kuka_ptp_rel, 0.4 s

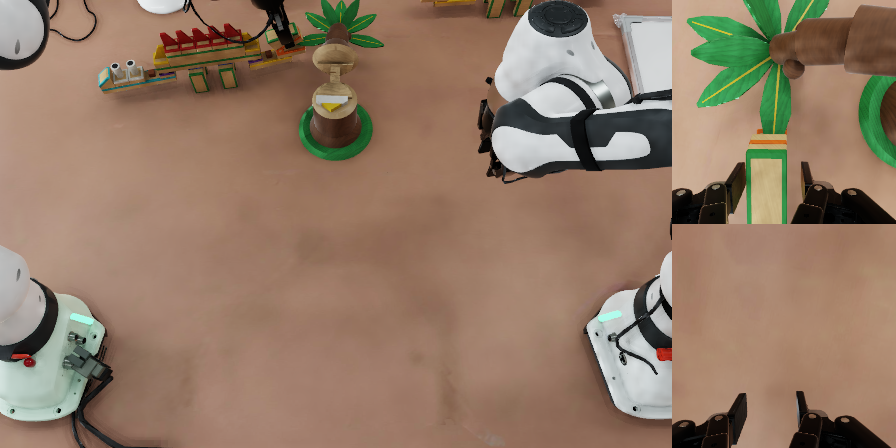R joints 14 -19 34 -158 17 142 112, 268 -258 163, 0 0 -100, -98 -19 0, 46. L joints -15 42 -22 -90 13 137 35, 609 119 103, 4 -18 -98, -96 -28 1, 50. Camera -236 -6 1048, 40 2 -92, 0 -100 -2

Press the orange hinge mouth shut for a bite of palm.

R: GRIP(45.7)
L: PTP_REL {A1 0.51, A2 0.37, A3 -0.58, A4 0.32, A5 0.45, A6 -0.22, A7 -0.03}
L: GRIP(50.1)
